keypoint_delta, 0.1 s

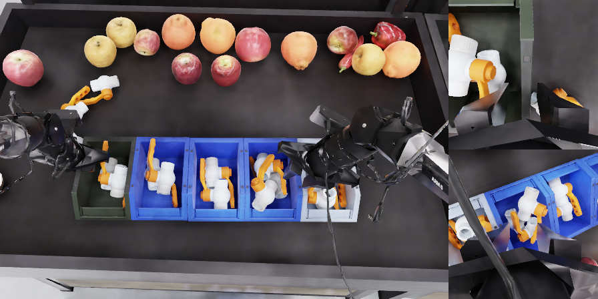R 145 678 309, -35 94 7, -89 -35 28, 37. L -310 774 379, 0 99 17, -100 0 1, 36. Camera 845, 1 88 48, 100 -1 0

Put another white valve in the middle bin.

R545507535541500510541521495 L500491499495500499504500498
